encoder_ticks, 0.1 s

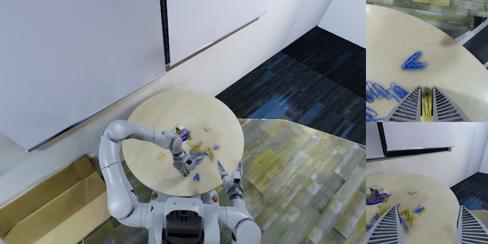R joints -142 5 8 -166 4 -23 8, 363 -256 165, 94 1 -34, 0 -100 -1, 119. L joints -43 25 135 -117 -49 19 -37, 333 -7 20, -18 -23 -96, -79 61 0, 20. Camera -142 0 1317, 56 2 -83, 4 -100 0
430,2105,2139,158,2098,1781,2135,119,1556,2337,3584,721,1494,2263,1630,20

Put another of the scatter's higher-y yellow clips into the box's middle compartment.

430,2105,2139,158,2098,1781,2135,119,1560,2335,3584,724,1496,2263,1633,21
